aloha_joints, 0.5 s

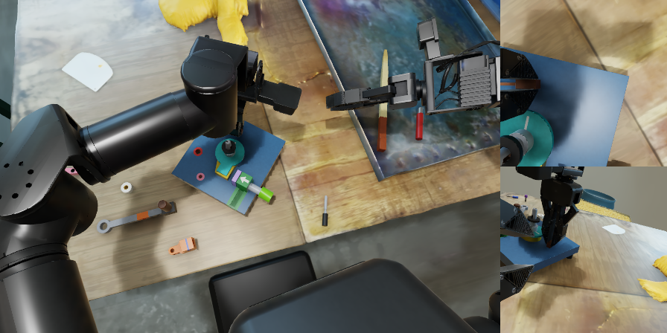R joints 144 -102 -149 -98 -131 60 5, 442 -225 171, 31 82 -48, 18 -55 -82, 35. L joints 88 165 85 -89 2 44 -82, 482 -7 72, 0 2 -100, -86 50 1, 12. Camera 170 38 709, 31 -8 -95, -25 -97 0
[1.534, 2.876, 1.475, -1.552, 0.034, 0.763, -1.438, 0.11, 2.513, -1.779, -2.605, -1.705, -2.293, 1.050, 0.084, 0.34]

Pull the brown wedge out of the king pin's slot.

[1.537, 2.878, 1.474, -1.549, 0.033, 0.762, -1.435, 0.26, 2.513, -1.779, -2.605, -1.705, -2.293, 1.050, 0.084, 0.34]
